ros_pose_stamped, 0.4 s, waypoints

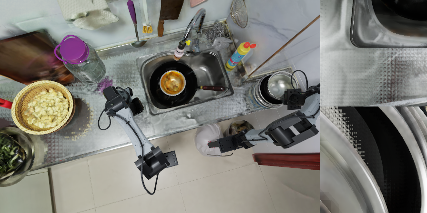R 159 -497 130, 31 -5 -95, -93 17 -31, 8. L 281 252 192, 16 -39 -91, 16 -89 42, 25. Camera 56 207 1085, 23 -6 -97, -25 -97 0
right_pose: {position: {x: 0.1588, y: -0.4966, z: 0.1304}, orientation: {x: -0.632, y: 0.758, z: -0.121, w: 0.104}}
right_gripper: {position: 0.0078}
left_pose: {position: {x: 0.2813, y: 0.2519, z: 0.1923}, orientation: {x: 0.971, y: 0.096, z: 0.060, w: 0.208}}
left_gripper: {position: 0.0252}

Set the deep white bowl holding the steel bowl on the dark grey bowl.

right_pose: {position: {x: 0.1558, y: -0.4883, z: 0.1235}, orientation: {x: -0.637, y: 0.757, z: -0.109, w: 0.099}}
right_gripper: {position: 0.0256}
left_pose: {position: {x: 0.2806, y: 0.2515, z: 0.1916}, orientation: {x: 0.972, y: 0.096, z: 0.056, w: 0.209}}
left_gripper: {position: 0.0257}
